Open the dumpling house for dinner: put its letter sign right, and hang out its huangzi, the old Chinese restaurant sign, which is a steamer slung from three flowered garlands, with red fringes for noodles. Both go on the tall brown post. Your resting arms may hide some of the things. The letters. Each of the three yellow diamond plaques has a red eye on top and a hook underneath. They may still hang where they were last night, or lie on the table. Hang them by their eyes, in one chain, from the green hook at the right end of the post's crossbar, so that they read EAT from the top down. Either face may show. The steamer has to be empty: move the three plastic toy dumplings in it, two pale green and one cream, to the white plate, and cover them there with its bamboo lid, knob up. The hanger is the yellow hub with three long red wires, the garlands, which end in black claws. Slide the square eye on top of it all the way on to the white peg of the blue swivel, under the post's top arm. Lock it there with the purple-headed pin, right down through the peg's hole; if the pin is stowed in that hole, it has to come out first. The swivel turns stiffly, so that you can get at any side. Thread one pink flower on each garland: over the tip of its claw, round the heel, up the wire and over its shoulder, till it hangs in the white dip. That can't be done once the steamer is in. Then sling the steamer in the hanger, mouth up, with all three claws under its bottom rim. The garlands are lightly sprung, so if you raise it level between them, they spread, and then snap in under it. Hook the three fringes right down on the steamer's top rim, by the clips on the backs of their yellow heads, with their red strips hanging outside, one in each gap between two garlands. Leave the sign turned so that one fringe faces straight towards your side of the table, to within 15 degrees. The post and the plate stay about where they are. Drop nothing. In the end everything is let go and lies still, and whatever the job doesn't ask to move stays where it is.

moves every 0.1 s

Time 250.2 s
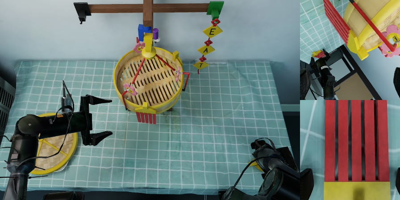C565 R610738289542590510516504401091 L465669314576557532504447585094

hold
R500500499499500500469 L510505502506503509460
R500500499499500500469 L520509504513506519460
R500500499499501500482 L531511503521512526460
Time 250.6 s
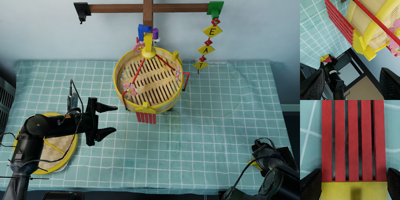C565 R610738289542590510516504401071 L469671313571563531517441579055

R500500499499501500491 L536510502525516528477
R500500499499501500491 L539510499527520527490
R501500500499500499491 L539511499528521527500
L537512500528522526500
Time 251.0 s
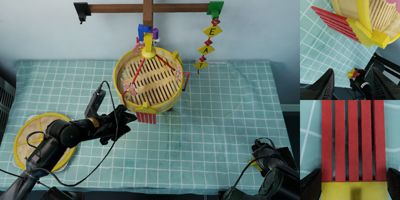C565 R610738289542590510516503401071 L482675311558573536554432550039

L536511500529522525500
R499488497498499500490 L535510500530523524500
R498475494496499501490 L534510499530523524500
R490469498503509505490 L534509499531523523500
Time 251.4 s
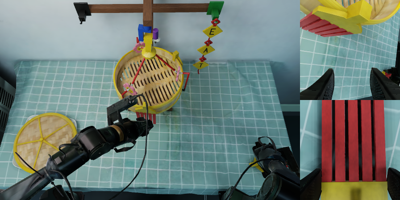C565 R610735287541591506515499401071 L492678310549575545581442509039

R482468505511519508490 L534509499531523523500
R461470513516526515490 L532509497527521520500
R445471518518529520490 L530508495522518517500
R432471521516522524490 L520505497513511510500
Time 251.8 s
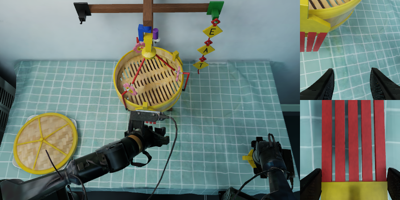C565 R597726289528596508487512402071 L502680309545571554589463474039

R425472522514516527490 L511503499507505504500
R422472523512508527490 L504501501
R421471523510503527490 L503502501
R420471522509501528490 L503502500
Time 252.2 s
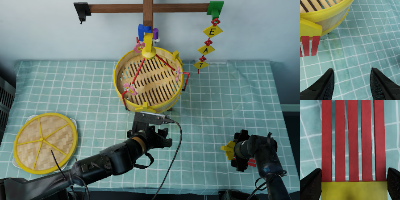C565 R572719295500599516474515405071 L503680309545570556589466471039

R420472521509500528490 L503502500
R420472520507502529490 L502502500
R419471520506503530490 L502502500
R419470520503505531490 L501502500
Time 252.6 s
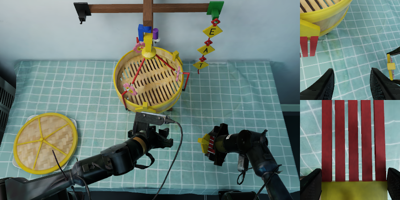C565 R546711300469593520470510405071 L504680309545569556589466470039

R419470520501507531490 L500502500
R423471519498509530490
R426471519496511530490
R440476515495510524490
